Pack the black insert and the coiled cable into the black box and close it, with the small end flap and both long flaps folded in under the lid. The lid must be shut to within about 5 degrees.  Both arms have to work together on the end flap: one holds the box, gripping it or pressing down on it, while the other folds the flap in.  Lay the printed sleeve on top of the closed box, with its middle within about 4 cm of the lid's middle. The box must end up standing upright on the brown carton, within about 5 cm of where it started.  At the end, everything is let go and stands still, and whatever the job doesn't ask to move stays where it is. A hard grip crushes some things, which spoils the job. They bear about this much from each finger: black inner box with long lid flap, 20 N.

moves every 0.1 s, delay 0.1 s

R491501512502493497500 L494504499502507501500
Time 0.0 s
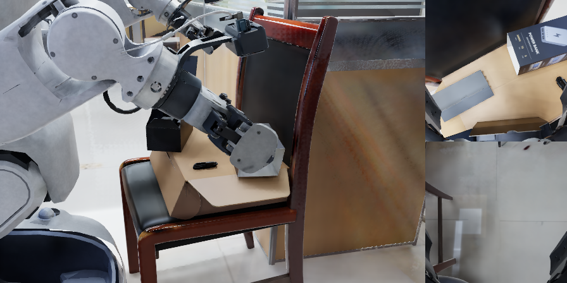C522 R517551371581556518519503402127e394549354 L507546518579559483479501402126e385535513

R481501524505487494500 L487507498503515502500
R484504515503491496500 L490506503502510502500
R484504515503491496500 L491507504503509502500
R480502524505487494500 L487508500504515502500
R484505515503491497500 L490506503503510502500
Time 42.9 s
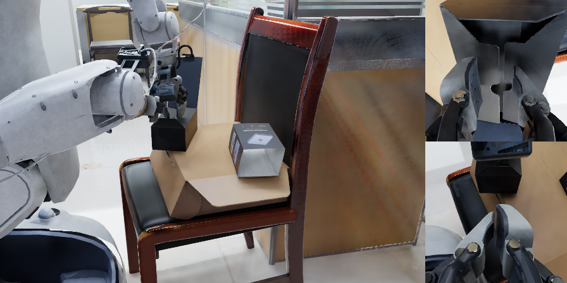C522 R465570469513541590599501486000e403549353 L473592513515599496402515515032e435460542

hold
hold
hold
R500500500500500500506 L501494505499500500535
L502488510498500501535
L504488517492500504540
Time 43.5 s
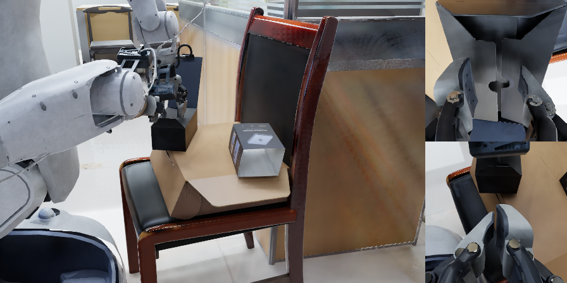C522 R465570469513541590599501486000e403549353 L473591513513599494402514516052e434460543

L506492521486501507527
R502503508 L507494528486500507533
R503507517 L507495528486500507522
R504507522 L504501525487500508525
R504507522 L504507524489500507516
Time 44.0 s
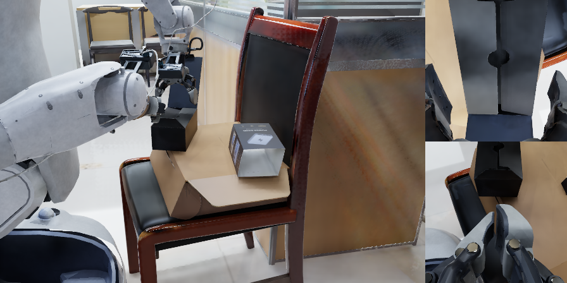C522 R465572473513541590599501486000e404550356 L474587522499595467401505516107e431461545

R504507521 L503515515494500503508e509522495
R504508521 L502520508
R504507520 L500519499
R504506517 L501515499
R503505513 L501512500
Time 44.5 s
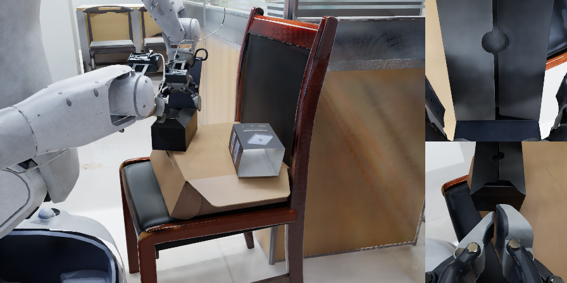C522 R467575484512541590599501486000e408550365 L474594527495592460401502516119e435469542

R502503507 L501507500
R502502505 L501502499500500500495
R502502506 L502500499500500500495
R502502507 L502500500500500500493
R502502507 L502500500500500500493
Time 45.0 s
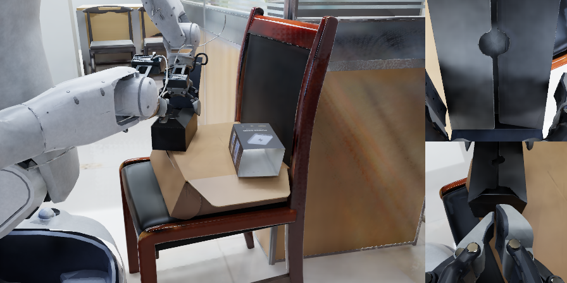C522 R468577487512541590599501486000e410549368 L474597527495592461401501516115e436472541

R502502506 L501500500500500500493
R501502506 L501500499500500500493
R501501505 L500500500500500500493
R501500502 L500500500500500500493
L500500500500500500495
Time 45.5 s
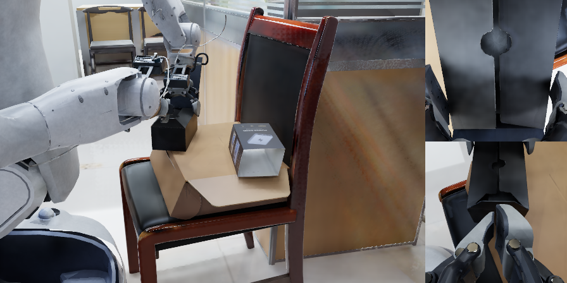C522 R468578491512541590599501486000e411549371 L474597527495592461401501516107e437472541

L500500500500500500495
L500500500500500500506
R503505509
R504510519
R502508520
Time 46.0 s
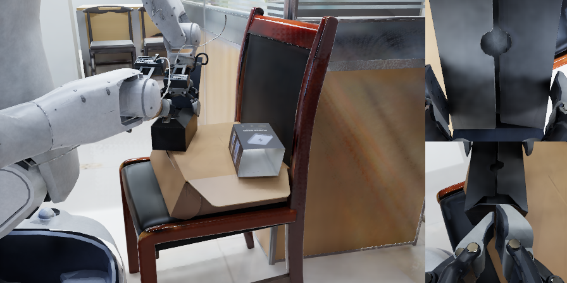C522 R469579493513541590599501486000e412549373 L474597527495592461401501516107e437472541

R502505516
R502503512
R502501511
R502502511
R502502511
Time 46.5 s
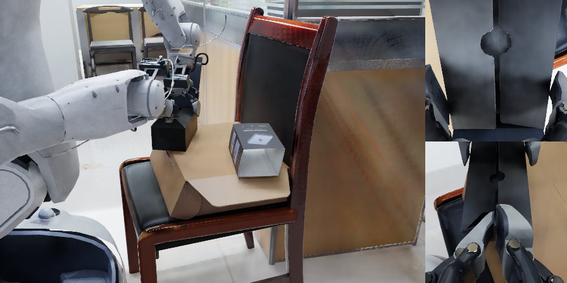C522 R470581501513541590599501486000e415547379 L474597527495592461401501516107e437472541

R501505509
R501506507
R500505504
R500505503
R500505503
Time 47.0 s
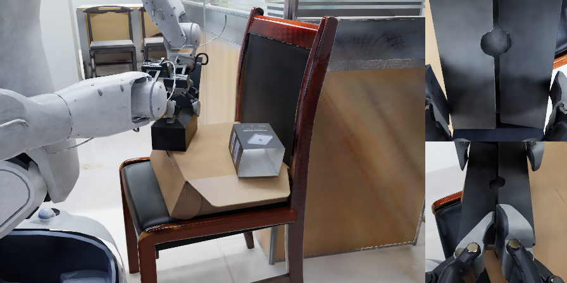C522 R471583504513541590599501486000e417546383 L474597527495592461401501516107e437472541

R500505502
R500505502
R500506502
R500505501
R500503500
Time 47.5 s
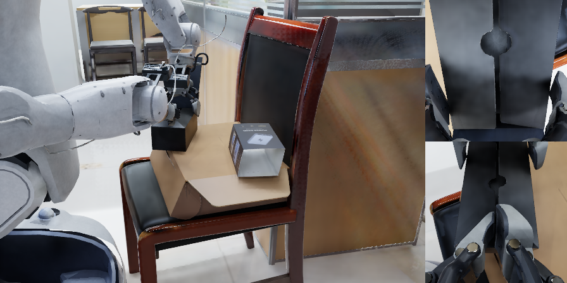C522 R471586505513541590599501486000e417545384 L474597527495592461401501516107e437472541

hold
hold
hold
hold
R498491488500500500514 L500500500500500500514
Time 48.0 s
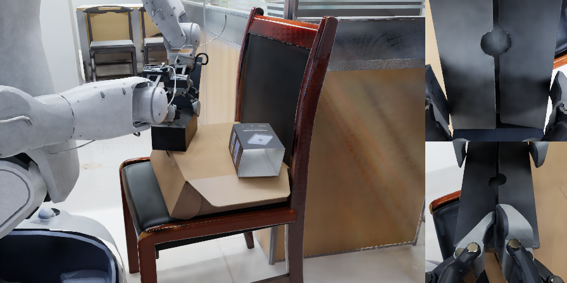C522 R471586505513541590599501486000e417545383 L474597527495592461401501516107e437472541

R496482476500500500507 L500500500500500500512
R496478470 L500500500500500500508
R498486482
R498487481501501500523 L500485500
R495486472500500501523 L501471500
